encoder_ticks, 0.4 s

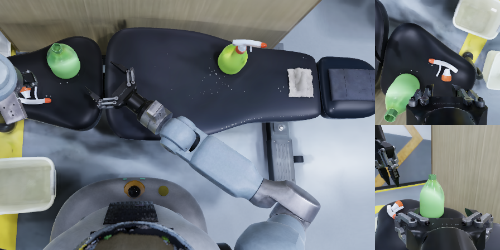R joints -45 56 -26 103 29 -2 4, 463 99 78, 64 75 -19, 76 -65 0, 102. L joints -49 -24 92 -120 23 -9 68, 414 284 110, 25 10 -96, -36 93 0, 42. Camera 140 0 986, 19 -17 -97, -3 -99 16
1535,2687,1757,3217,2377,2022,2096,102,1493,1775,3089,678,2314,1950,2820,42

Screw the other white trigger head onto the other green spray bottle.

1577,2724,1742,3168,2383,2009,2053,103,1510,1829,3123,660,2429,1916,2761,41
